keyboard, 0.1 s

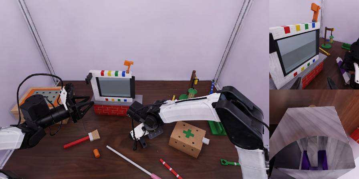R 70 617 458, 8 85 52, -46 -43 78, 22. L -196 441 460, 80 2 60, 60 0 -80, 38. Camera 663, -1 64 77, 100 1 0

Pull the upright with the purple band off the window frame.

R> a1 x10
